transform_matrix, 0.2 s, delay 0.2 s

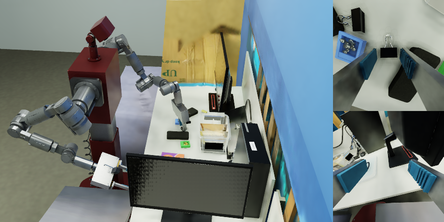R 227 -385 163, 93 0 -36, -12 -94 -32, 74. L 426 219 31, 15 8 -99, 47 -88 0, 43. Camera 503 -1498 1314, -9 82 -56, 99 10 0
right matrix: 0.344 -0.121 0.931 0.227 -0.338 -0.941 0.003 -0.385 0.876 -0.316 -0.364 0.163; gripper: 0.074
left matrix: 0.871 0.467 0.153 0.426 0.461 -0.884 0.077 0.219 0.171 0.003 -0.985 0.031; gripper: 0.043

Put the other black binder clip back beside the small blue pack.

right matrix: 0.344 -0.122 0.931 0.227 -0.339 -0.941 0.002 -0.385 0.876 -0.316 -0.364 0.163
left matrix: 0.868 0.473 0.154 0.425 0.467 -0.881 0.074 0.219 0.171 0.008 -0.985 0.045; gripper: 0.042
